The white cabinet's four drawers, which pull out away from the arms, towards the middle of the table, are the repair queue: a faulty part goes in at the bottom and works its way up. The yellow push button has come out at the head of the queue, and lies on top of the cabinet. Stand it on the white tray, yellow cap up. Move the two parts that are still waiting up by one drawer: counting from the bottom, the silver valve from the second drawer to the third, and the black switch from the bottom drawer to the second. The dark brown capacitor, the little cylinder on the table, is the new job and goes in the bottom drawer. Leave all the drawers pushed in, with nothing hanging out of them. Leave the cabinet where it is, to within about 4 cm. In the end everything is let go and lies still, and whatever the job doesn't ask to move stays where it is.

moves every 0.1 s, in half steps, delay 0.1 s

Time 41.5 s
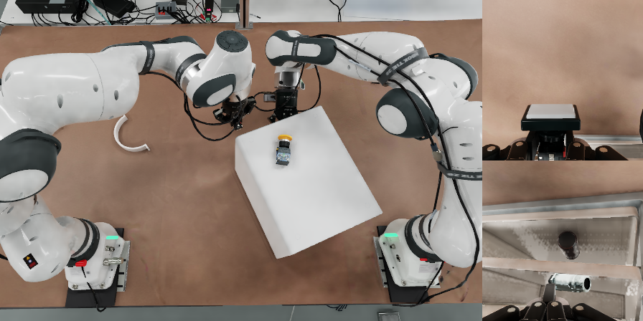C568 R532726357499549413598519510000e593628340 L489708367500600500590500543030e402595298

R508510486502498504500
R508512486504498504500
R508512486504498506500
R506510486504496506500
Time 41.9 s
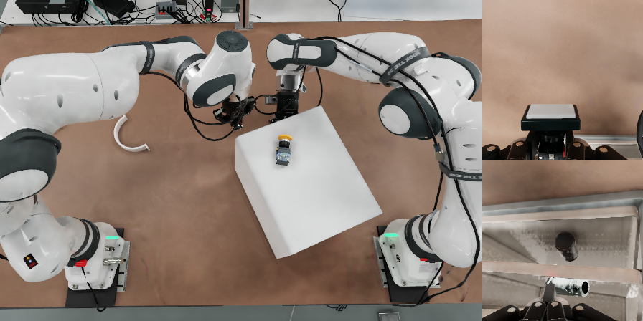C568 R533728355499549413598518509000e594627339 L489708367500600500590500543030e402595298

R506512488504496506500
R504514492504496504500
R502514494504496504500
R502516496502496504500
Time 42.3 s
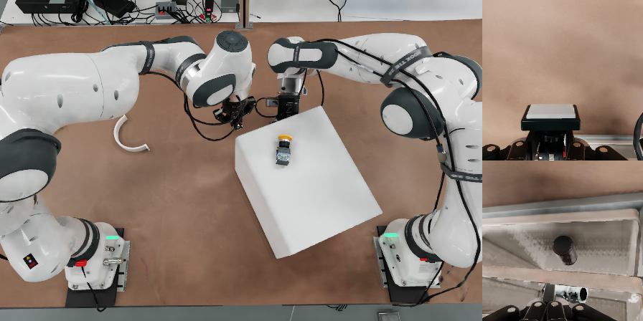C568 R534730353498550413598519509000e594625338 L489708367500600500590500543030e402595298

R502518498502496504500
R502518500502496504500
R502522500504496506500
R502524500504496506500
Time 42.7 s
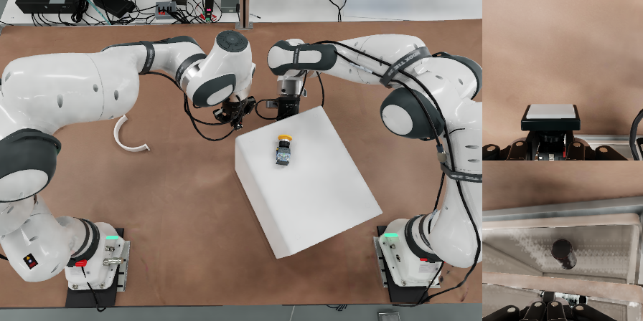C568 R534731353498550414598519509000e594625338 L489708367500600500590500543030e402595298

R502528500504496506500
R500500500500500500500
hold
hold
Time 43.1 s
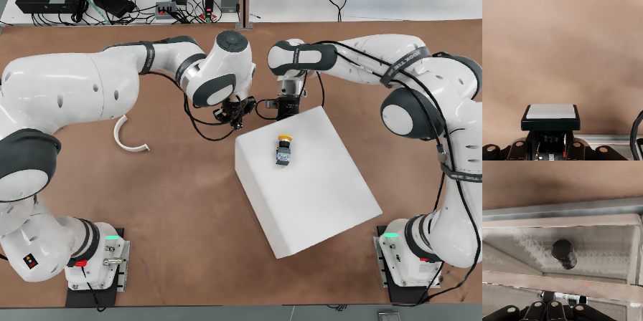C568 R534731353498550414598519509000e594625338 L489708367500600500590500543030e402595298

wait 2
R500502510506498502500
R497502518512496506500
R493504524518496509500
R493504528522494513500
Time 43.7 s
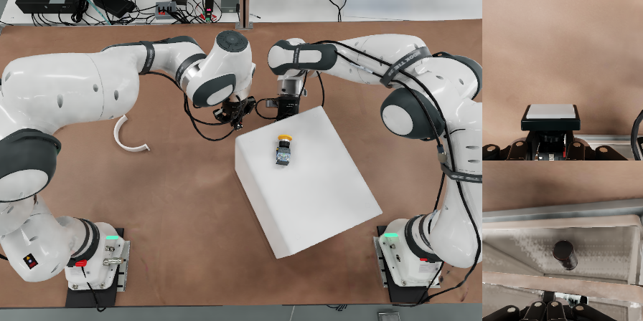C568 R533731354497553415598520509000e594624337 L489708367500600500590500543030e402595298

R491506536528494515500
R491508544533494517500
R488508552537494517500
R488508554541494517500
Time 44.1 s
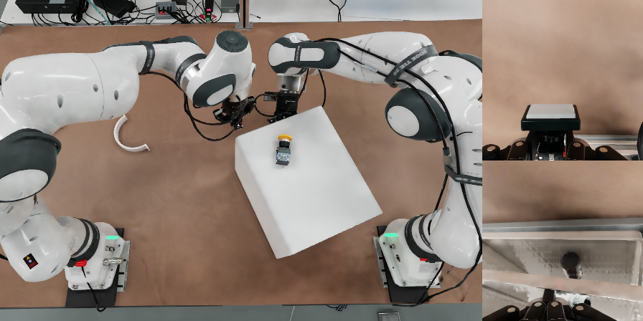C568 R530731359493561421596525511000e594621335 L489708367500600500590500543030e402595298

R484508561540492515500
R482508571538492515500
R479510579536492513500
R477512585536492513500
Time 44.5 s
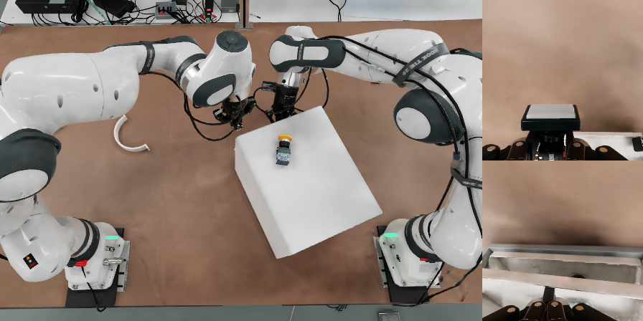C568 R526731367487573433594531515000e595616332 L489708367500600500590500543030e402595298

R477514589536492511500
R475514593536490511500
R473514595536490511500
R469512597536490511500
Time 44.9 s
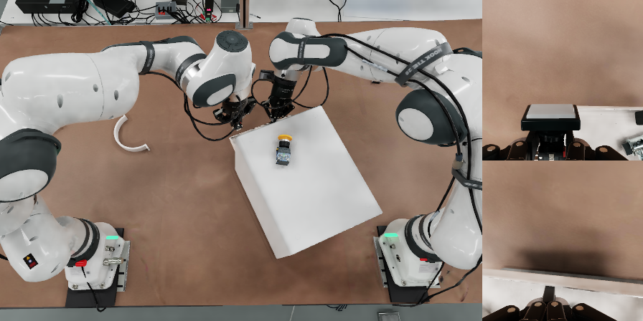C568 R521731378480581445592535519000e596615331 L489708367500600500590500543030e402595298

R469514599536490509500
R467514601536490509500
R469514593528490507500
R469514585522490505500
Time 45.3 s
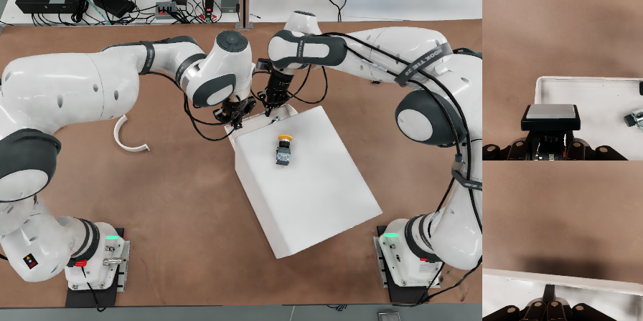C568 R517731389475587458590537524000e595615331 L489708367500600500590500543030e402595298

R476516571514490500500
R478520563510490498500
R484516550508490498500
R489510538506490496500
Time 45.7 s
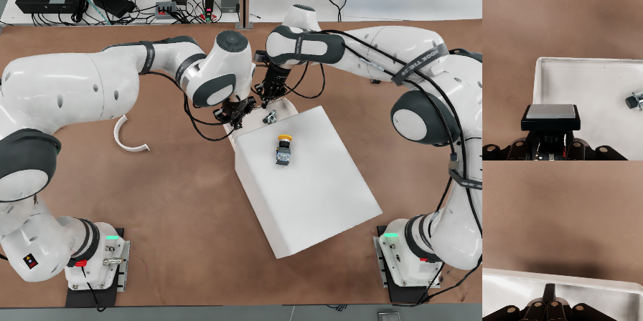C568 R514730396473589463589538526000e594617332 L489708367500600500590500543030e402595298

R499490528504490496500
R507472524502490496500
R527466543502490496500
R546466560502492496500
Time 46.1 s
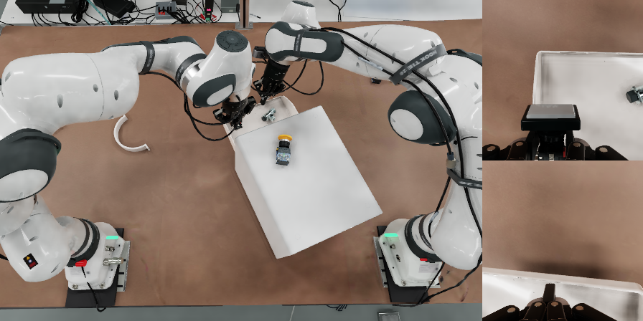C568 R513728399473589464588538528000e594619333 L489708367500600500590500543030e402595298

R550474562502492496500
R554492572500492496500 L510500504
R551510578498490496500 L520500509
R549526588496490494500 L530500515
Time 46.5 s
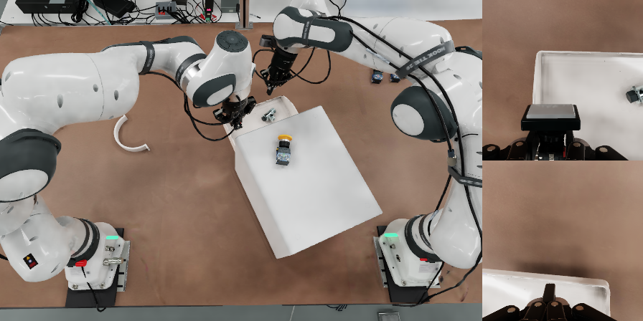C568 R519723407473589465589538527000e596619335 L489708367500600500590500543030e402595298

R534532571498488494500 L528500515
R532548563500488496500 L533504519
R532556551500488496500 L533506519498500502490
R535554543500490496500 L535508519
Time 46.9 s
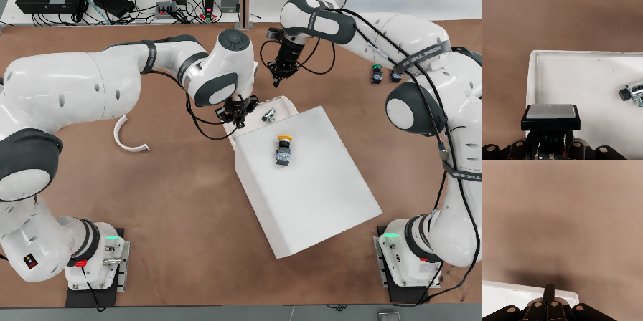C568 R525725416473589463589538526000e598625340 L491707368501600500591499542030e403596299

R537548537500490496500 L533508517
R533540535502490496500 L531508517
R527532529502490496500 L526506515
R523524525502490496500 L526506515
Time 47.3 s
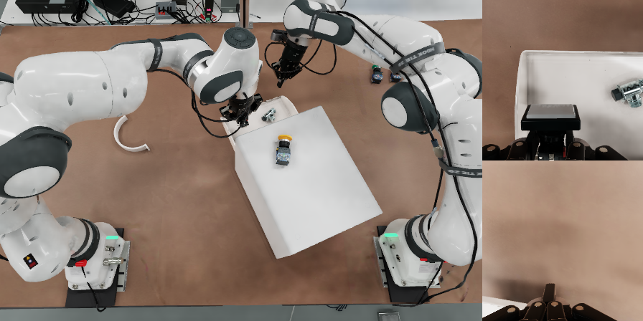C568 R530731420473589463589537526000e598629343 L494707370501600500591499542030e405597300

R521522521502488496500 L528504513
R523520521502488496500 L530504513
R523522519500490496500 L532506515
R525522519500490496500 L532506515
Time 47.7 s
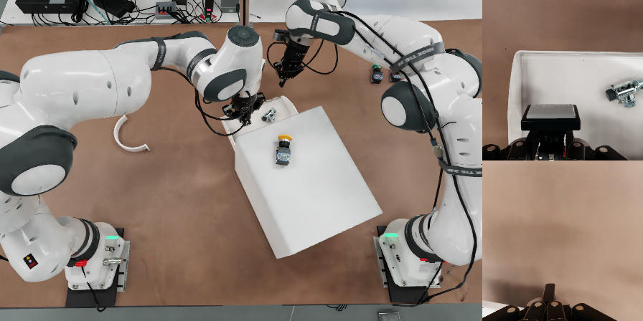C568 R532732421474589464589537526000e599630344 L496707371502600500591499542030e406599301

R523522519500490496500 L530508515
R519520517500490498500 L524508511
R514518514500490498500 L520506509
R510516512500490496500 L516506507
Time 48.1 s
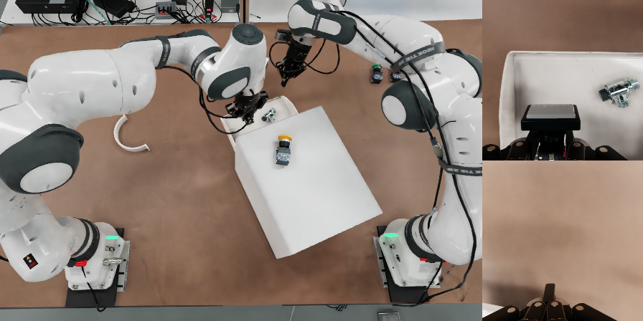C568 R534733422473589463589537526000e599630345 L498707372502600500591499542030e408600303

R508514510500490496500 L514504504
R508514510500490496500 L512504504
R508514510500490496500 L512506504
R504514512502490498500 L512506504
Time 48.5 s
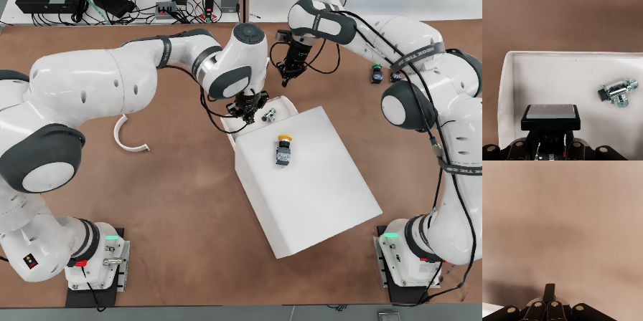C568 R535734422475589462589536528000e599632345 L499707372501600499591499541030e409601303

R500506514502494500500 L510506502
R498498514 L506504502
R498490510
R498488504
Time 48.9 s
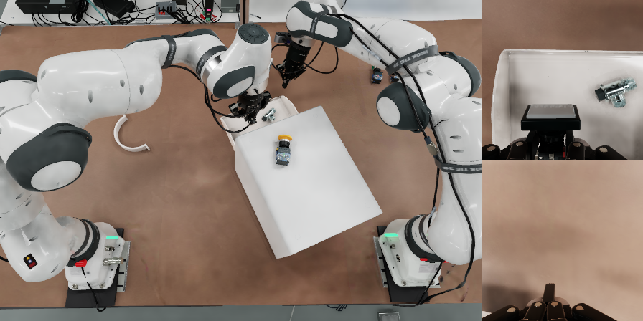C568 R535736423477590462588536530000e599635347 L501708372501600499591500542030e410602304

R498490500 L494496502
R498494496 L494496502
R498498494 L494498500
R500498494 L496498500
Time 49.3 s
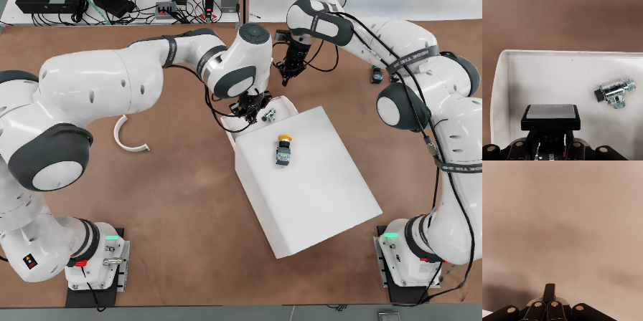C568 R535735424476590463588536530000e599635347 L501708373500600499591500542030e410602304

R502498494 L496498498
R502498494 L498498498
R502498496 L498498498
R502498494 L498498498
R502498494 L496498498
R502498494 L496498498
R502498496 L496498498
R502496498 L496498498
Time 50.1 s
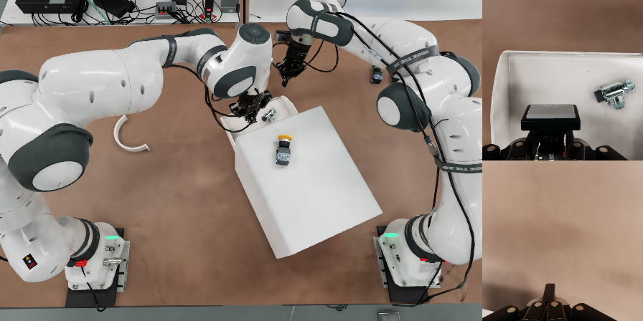C568 R535735424476589462588536530000e599635347 L501708373500600499591500542030e410602304

L496500498
L496500496
L498502496
L498502496
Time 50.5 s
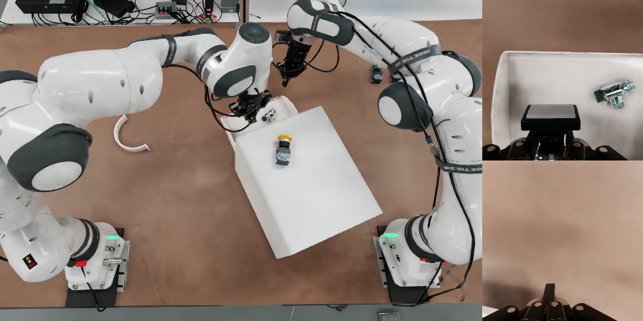C568 R535734423476589462588536530000e599634346 L500708373500600499591500542030e410602304

R498504502
R498504504
R498504504
hold
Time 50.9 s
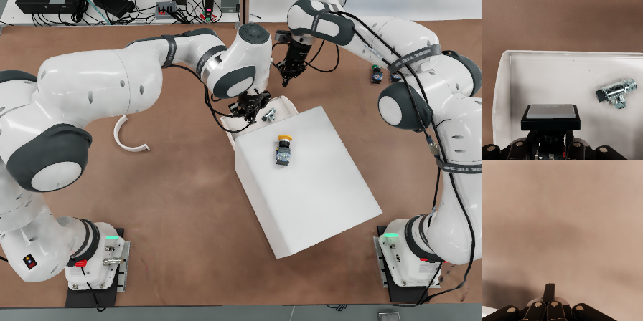C568 R535734423476589462588536530000e599634346 L500708372500600499591500542030e410602304

hold
hold
L498530502500488500490
L492558502500476500490
L492578504500472500490
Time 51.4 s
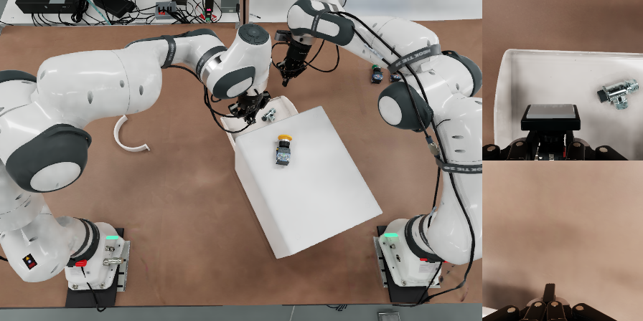C568 R535734423476590462588536530000e599634346 L499710372500600499588501547030e410602304

L496588506500474500490
L502570508500482500490
L508560508500488500490
L512550510502494498490
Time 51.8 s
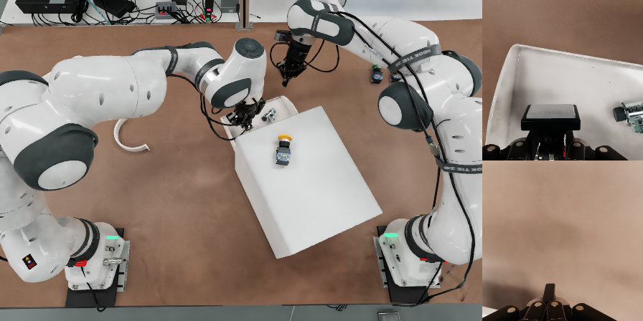C568 R535734423476590462588536530000e599634346 L497719371499600499583502555030e411603305

L512546510
L512538508
L510534508
L510532508
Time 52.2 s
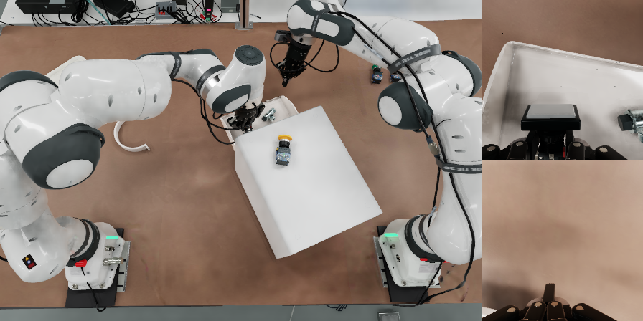C568 R535735423476590462588536530000e599634346 L497725371499600499582501557030e413605306

L510532510
L510532510
L510534510
L510534510
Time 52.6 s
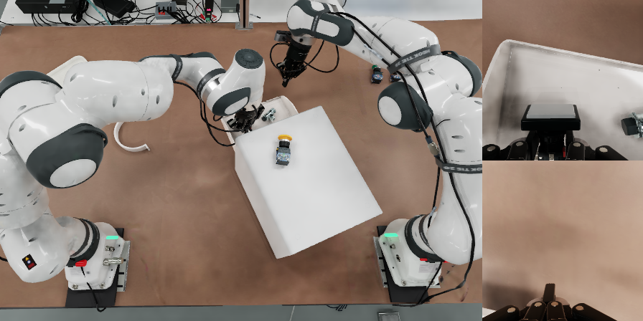C568 R535735423476589462588536530000e599634346 L497727371499600499582501557030e414606306

L510528510
L510522510
L510516510
L510514510
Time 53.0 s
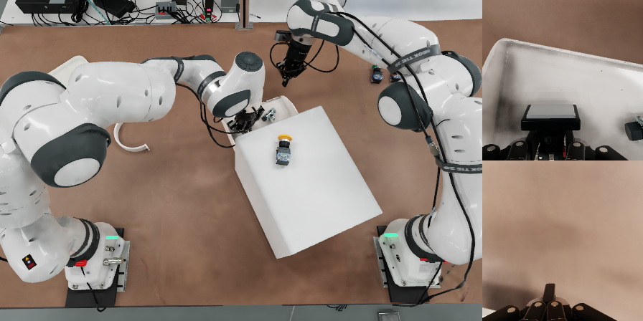C568 R535735424476590462588536530000e599634346 L497730371499600499582501557030e414606307

L510512508
L508508506
L508504506
L508500504
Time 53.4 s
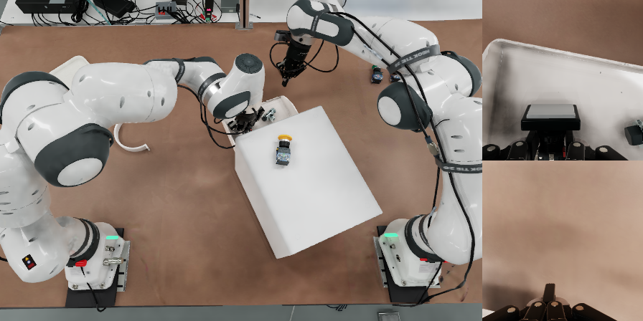C568 R535735424476590463588536530000e599634347 L497731372499600500582500557030e415607307

L506498504
L506498502
hold
hold
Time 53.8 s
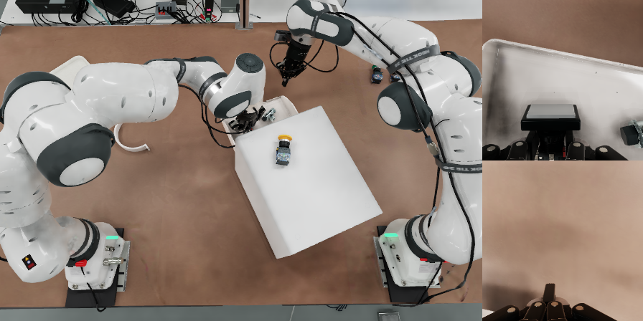C568 R535735424476590463588536530000e599634347 L498731373500600500582500557030e415608308

hold
hold
L496500498
L496500498
hold
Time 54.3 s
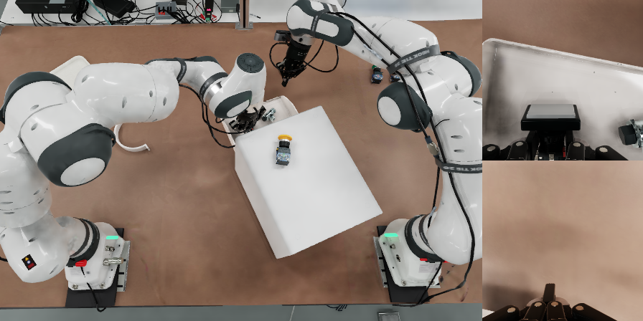C568 R535735424476590463588536530000e599634347 L499731373500600500582500557030e416608308

hold
hold
hold
L500498500498498500540
L500498500498498500540
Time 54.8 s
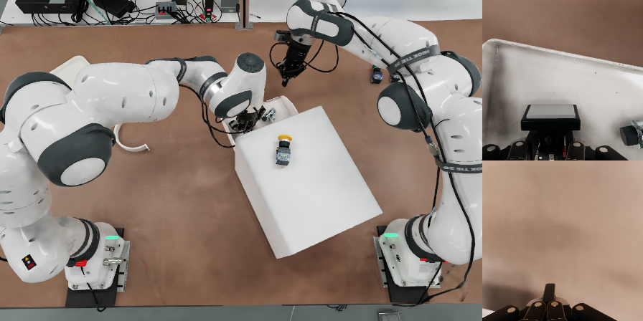C568 R535735424476590462588536530000e599634347 L498731373499600500582500557030e416608308

L500498500498498500540
L502500500500500500540
L502502498500500500533
L502502498500500500521
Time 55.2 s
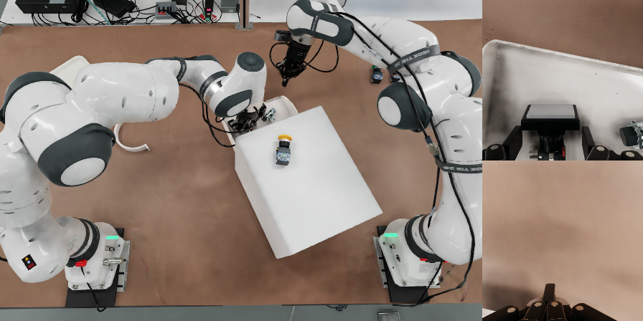C568 R535735424476590462588536530000e599634347 L498731373499600500582501557075e416608308

L502502498500500500508
hold
hold
hold
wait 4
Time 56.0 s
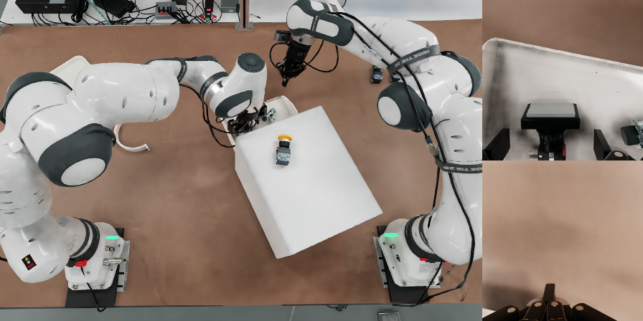C568 R535735424476590462588536530000e599634347 L498731372499600500582501557083e416608308

L500468502
L500436500
L514414510500496500500
L525398519498490500500
L545422534498486498500
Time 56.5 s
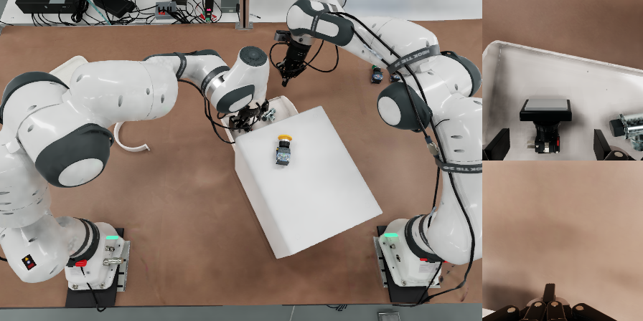C568 R535735424476590462588536530000e599634347 L500725374499600500581501558083e415607307

L557452544498482498500
L560484546498482498500
L547508538498488500500
L545516534498490500500
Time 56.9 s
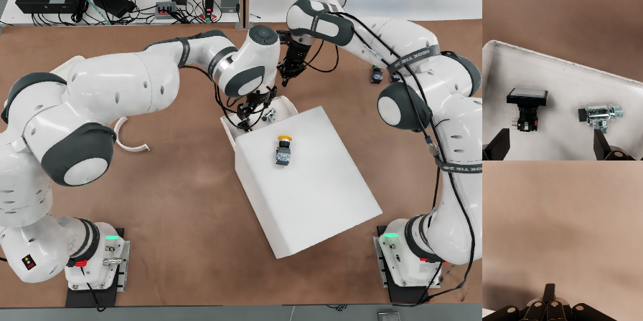C568 R535735424476590462588536530000e599634347 L507715379500600500576500565083e417609309

L539514529498490500500
L535506529500490500500
L531500527500490500500
L527498523500492500500
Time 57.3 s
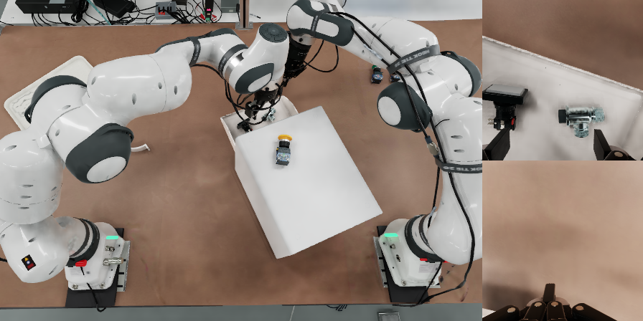C568 R535735424476590462588536530000e599634347 L512717383500600500573500568083e422616312

L523498521498494500500
L519498519
L517500519498494500500
L517500519500494500500
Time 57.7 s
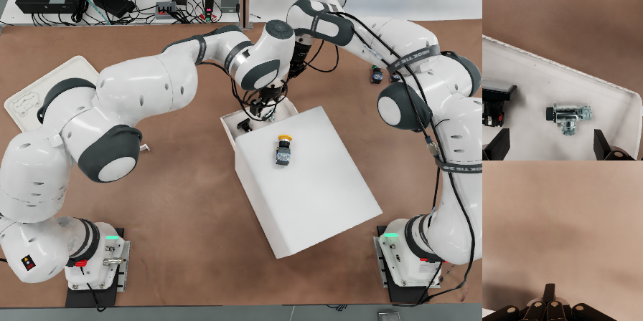C568 R535735424476590462588536530000e599634347 L516717385500600499571501570083e424620313

L513500516
L510500512
L504500508
L502498508
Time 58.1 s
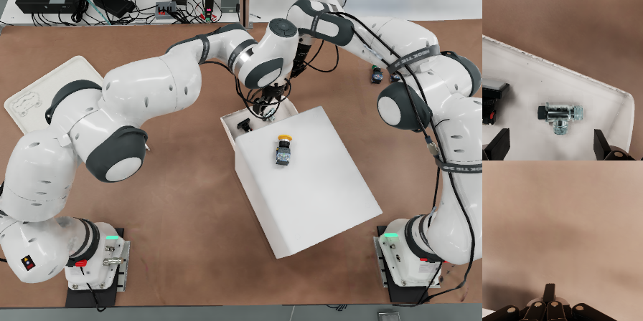C568 R535735424476590462588536530000e599634347 L517717386500600500570500571083e426622314

L500498506
L498498506
L498498504
hold
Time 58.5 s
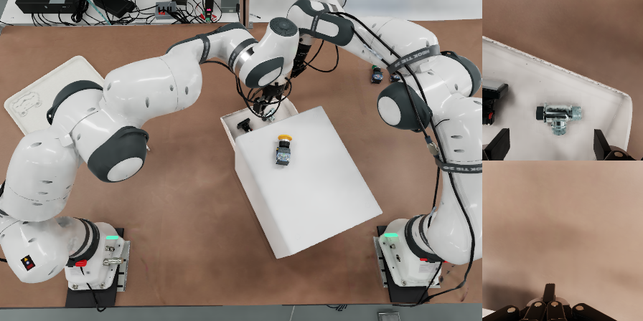C568 R535735424476590462588536530000e599634347 L517717387500600500570501572083e426623314

hold
hold
hold
L502526502
L502546502
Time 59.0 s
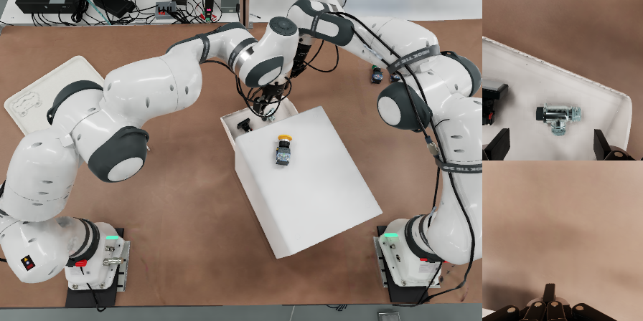C568 R535735424476590462588536530000e599634347 L517717387500600499569501572083e426623315

L504558504
L506548504
L508542506
L508532506
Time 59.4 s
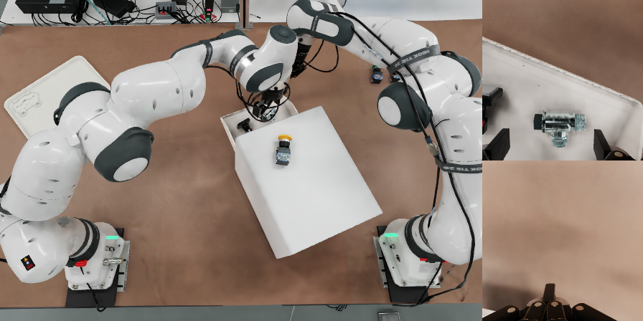C568 R535735424476590462588536530000e599634347 L517725387498600498569502572083e427626316

L508526506
L508524506
L506522506
L506522506
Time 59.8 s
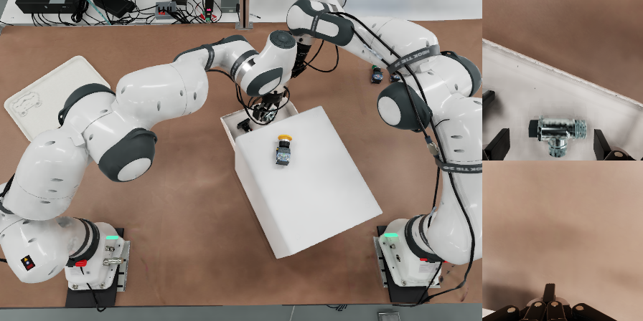C568 R535735424476590462588536530000e599634347 L517729387498600499569502572083e428628316

L506520506
L506520506
L506516504
L506510504
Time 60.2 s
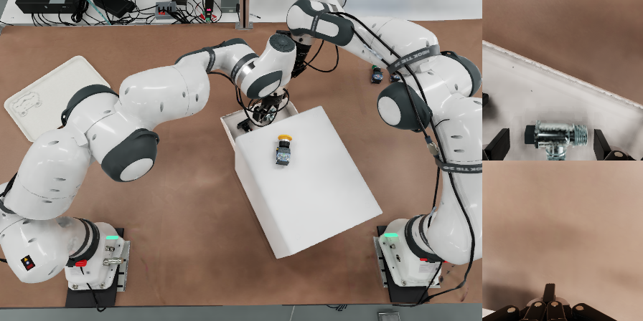C568 R535735424476590462588536530000e599634347 L517732387498600499569502572083e429629317

L506504504
L506502504
L506500504
L504500502
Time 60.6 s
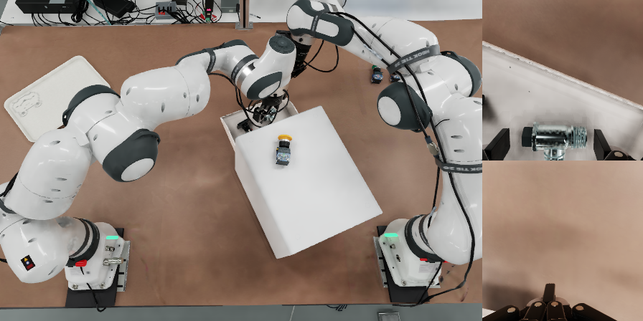C568 R535735424476590462588536530000e599634347 L518732388499600499569501572083e429629317

hold
hold
hold
L498502498
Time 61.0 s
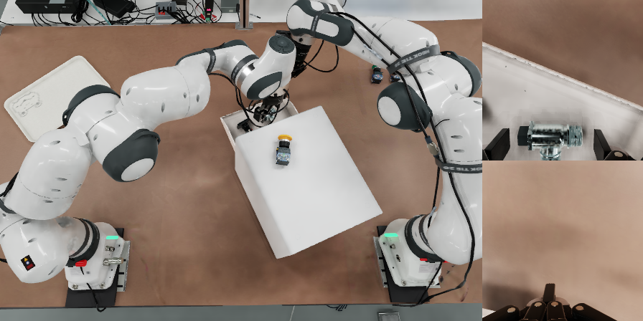C568 R535735424476590462588536530000e599634347 L519732388500600500569501572083e429629317

L498502498
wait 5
L498500498498500500460
L498500498498500500460
L498500500500500500460
L498498500500500500460
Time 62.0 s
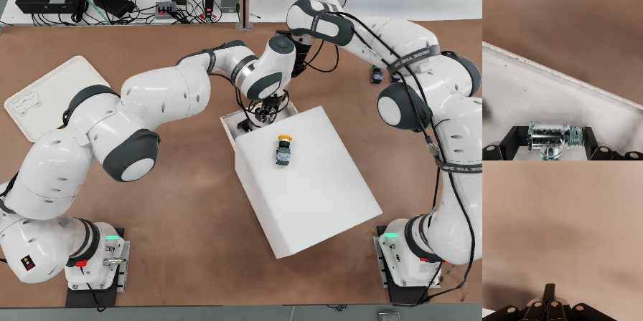C568 R535735424476590462588536530000e599634347 L519733388500600499569501572064e429630317

L496500500500500500460
L496500500500500500460
L496500500500500500460
hold
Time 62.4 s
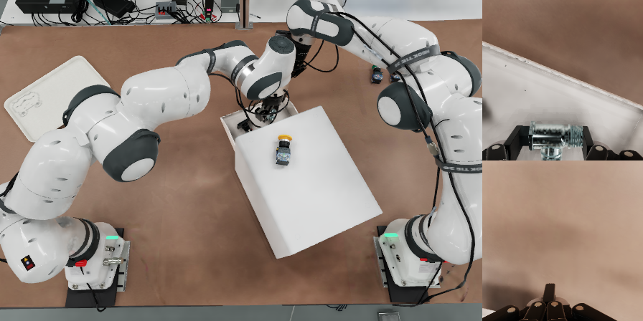C568 R535735424476590462588536530000e599634347 L519733388500600499569501572061e429629317

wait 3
L496474500
L496450500
L498422500500504500490
L496398498498510502490
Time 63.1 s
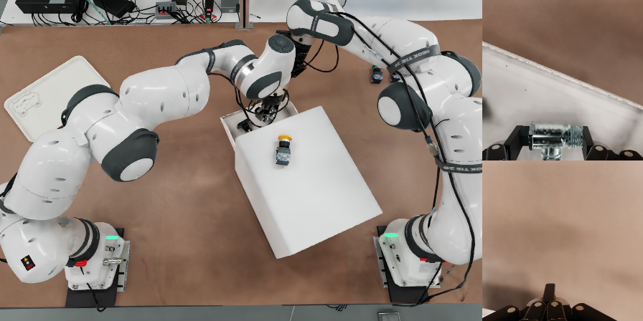C568 R535735424476590462588536530000e599634347 L519731388500600500570500572061e428628316

L494392498498512502490
L482394487498516502490
L471400481500518502490
L461410473500520502490
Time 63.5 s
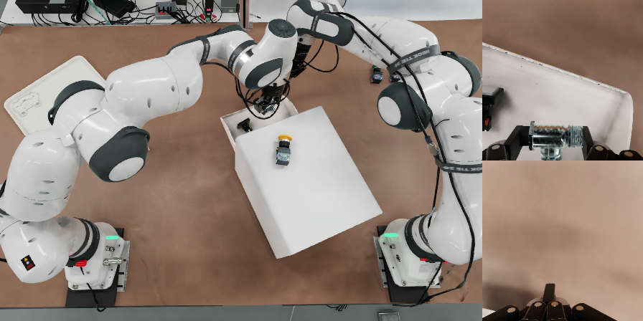C568 R535735424476590462588536530000e599634346 L517715387501600500575500566061e425621314

R480500487 L443422460498520502490
R461500475 L430430450498520502490
R443500464 L422436443498520502490
R431500460 L418440441500520502490
